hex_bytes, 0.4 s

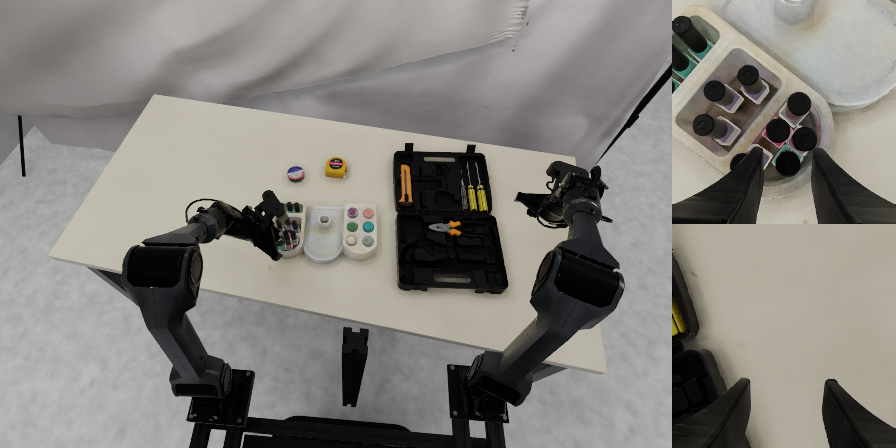R 491 825 513, 18 93 33, 89 0 -46, 40. L -162 883 490, 42 87 27, 54 0 -84, 25. Camera 962, -1 86 51, 100 2 0

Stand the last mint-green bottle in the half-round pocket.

8008008008008008009928377FE77B83C83D81BD5A
